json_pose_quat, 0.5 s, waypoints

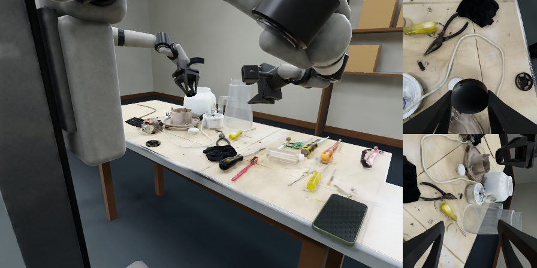R 433 -141 215, 13 86 -49, 36 42 83, 63. L 455 158 180, -20 -55 -81, -98 13 15, 40. Camera -205 -538 337, 68 65 -34, 69 -72 0
{"right": {"position": [0.433, -0.141, 0.215], "rotation": [0.039, -0.193, -0.842, -0.503], "gripper": 0.063}, "left": {"position": [0.455, 0.158, 0.180], "rotation": [0.274, 0.645, -0.699, 0.143], "gripper": 0.040}}

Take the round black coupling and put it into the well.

{"right": {"position": [0.447, -0.162, 0.232], "rotation": [0.024, -0.195, -0.880, -0.432], "gripper": 0.071}, "left": {"position": [0.470, 0.190, 0.176], "rotation": [0.203, 0.651, -0.723, 0.111], "gripper": 0.029}}
